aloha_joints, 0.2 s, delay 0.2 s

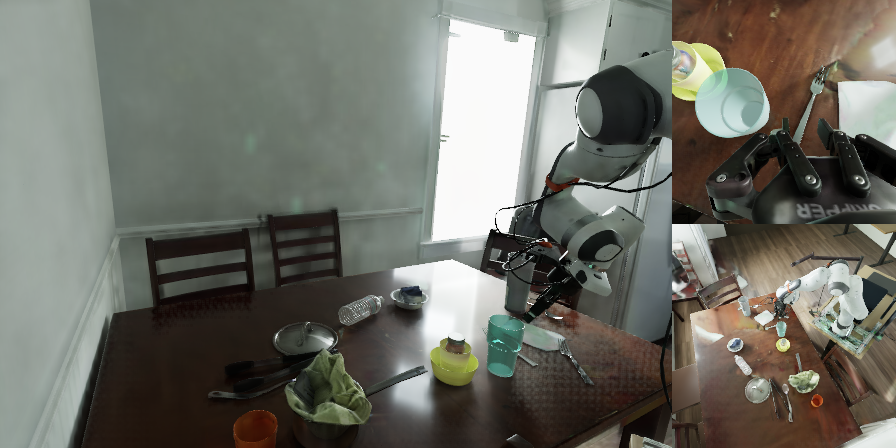R joints -20 22 -42 -129 73 139 68, 324 -474 138, 48 -2 -88, -9 -100 -2, 41. Camera 184 570 580, 60 -77 -22, -79 -62 3
[-0.341, 0.390, -0.735, -2.255, 1.278, 2.429, 1.191, 0.46]

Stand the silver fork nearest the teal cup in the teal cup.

[-0.416, 0.549, -0.600, -2.297, 1.979, 2.561, 0.914, 0.51]
